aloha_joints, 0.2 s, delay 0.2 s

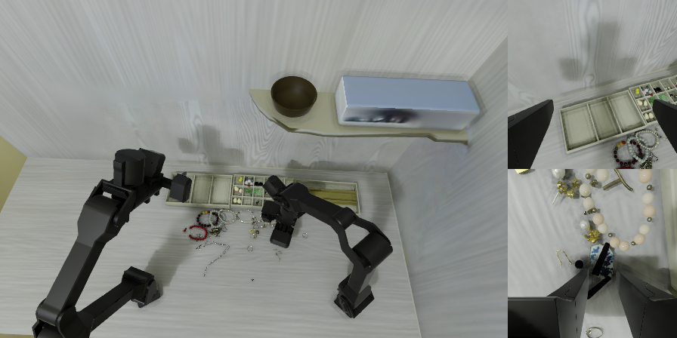R joints -8 104 62 -49 0 -33, 234 -121 12, -1 -2 -100, 95 -31 -1, 24. L joints 42 57 68 -49 0 1, 281 226 295, 75 -23 -62, -30 -95 -1, 86. Camera -91 -5 986, 49 0 -87, 4 -100 2
[0.738, 0.989, 1.187, -0.860, -0.007, 0.017, 1.00, -0.140, 1.818, 1.084, -0.858, 0.003, -0.570, 0.28]

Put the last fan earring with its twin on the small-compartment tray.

[0.738, 0.989, 1.187, -0.860, -0.007, 0.017, 1.00, -0.144, 1.819, 1.076, -0.848, 0.001, -0.570, 0.10]
